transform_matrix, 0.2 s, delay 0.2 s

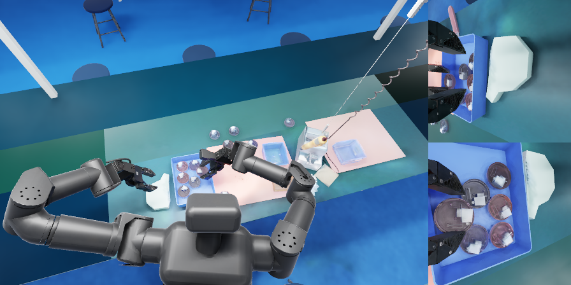R 427 72 61, -8 56 -83, 99 14 0, 63. L 306 286 164, 17 -47 -86, 94 35 0, 61. Camera -90 -11 1272, 50 2 -87, 8 -100 2
right matrix: -0.120 0.990 -0.076 0.427 0.818 0.142 0.557 0.072 0.562 0.004 -0.827 0.061; gripper: 0.063
left matrix: -0.299 0.939 0.172 0.306 0.812 0.345 -0.471 0.286 -0.502 -0.002 -0.865 0.164; gripper: 0.061

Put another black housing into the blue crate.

right matrix: -0.113 0.991 -0.077 0.429 0.821 0.137 0.554 0.069 0.560 -0.001 -0.829 0.033; gripper: 0.055
left matrix: -0.299 0.939 0.171 0.306 0.811 0.345 -0.472 0.286 -0.502 -0.002 -0.865 0.164; gripper: 0.060
